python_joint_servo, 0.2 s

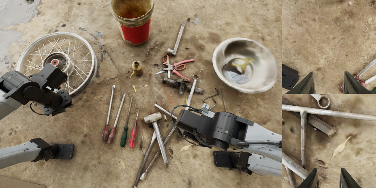R joints 67 88 74 -77 0 93, 101 -204 140, -1 -3 -100, -44 -90 3, 26. L joints -28 79 68 -80 0 -63, 193 336 143, -2 0 -100, 57 -82 -1, 35. Camera 72 -3 722, 32 3 -95, 4 -100 -2
right.servo_j([1.173, 1.541, 1.284, -1.348, 0.005, 1.622])
right.gripper.move(0.026)
left.servo_j([-0.492, 1.386, 1.191, -1.394, 0.003, -1.101])
left.gripper.move(0.035)

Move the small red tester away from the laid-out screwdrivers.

right.servo_j([1.172, 1.533, 1.288, -1.342, -0.004, 1.615])
right.gripper.move(0.027)
left.gripper.move(0.036)
